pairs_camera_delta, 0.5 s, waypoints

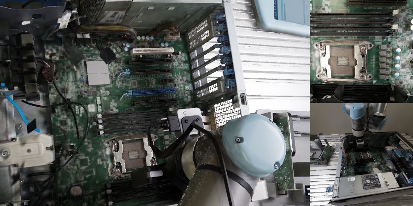R 12 140 747, -36 30 89, 92 -6 39, 86. Camera 745, 34 -16 -93

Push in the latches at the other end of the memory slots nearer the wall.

position x=+8 y=+12 z=+4 rotation rx=-3.9 ry=+0.1 rz=-1.5 grip=+1
